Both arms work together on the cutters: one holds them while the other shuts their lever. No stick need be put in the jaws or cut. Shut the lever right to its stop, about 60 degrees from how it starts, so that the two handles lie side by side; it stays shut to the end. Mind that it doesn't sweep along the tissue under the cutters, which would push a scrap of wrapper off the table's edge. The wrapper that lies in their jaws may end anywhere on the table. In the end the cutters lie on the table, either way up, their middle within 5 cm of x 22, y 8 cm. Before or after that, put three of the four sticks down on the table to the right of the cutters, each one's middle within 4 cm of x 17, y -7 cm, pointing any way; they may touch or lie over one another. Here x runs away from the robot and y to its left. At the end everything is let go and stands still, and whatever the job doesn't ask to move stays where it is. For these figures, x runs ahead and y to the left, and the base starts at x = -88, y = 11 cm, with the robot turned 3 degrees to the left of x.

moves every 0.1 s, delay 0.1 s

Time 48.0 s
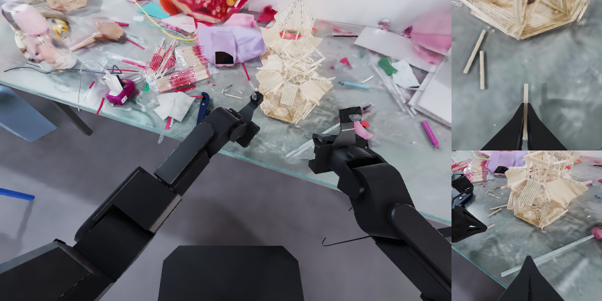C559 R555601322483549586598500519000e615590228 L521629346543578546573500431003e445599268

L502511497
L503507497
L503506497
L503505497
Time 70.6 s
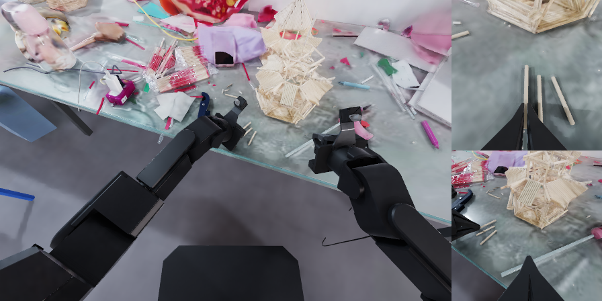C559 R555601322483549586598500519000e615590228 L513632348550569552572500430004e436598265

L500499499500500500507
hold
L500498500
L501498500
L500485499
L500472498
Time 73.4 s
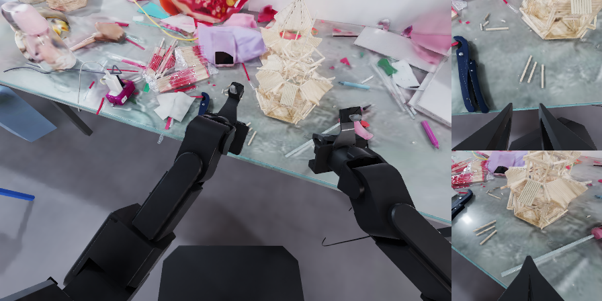C559 R555601322483549586598500519000e615590228 L507606330527574561591501459029e443605251

hold
hold
hold
hold
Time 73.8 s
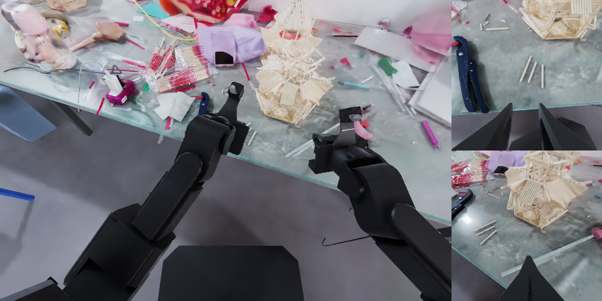C559 R555601322483549586598500519000e615590228 L507606330527574561591501459029e443605251

hold
hold
hold
hold
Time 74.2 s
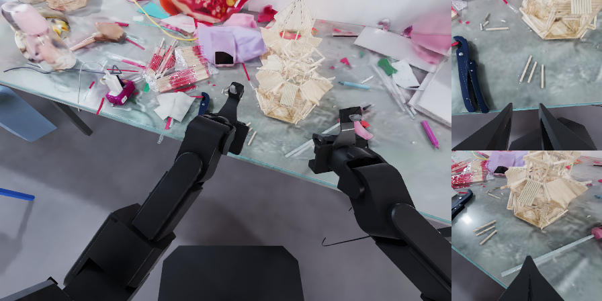C559 R555601322483549586598500519000e615590228 L507606330527574561591501459029e443605251

done
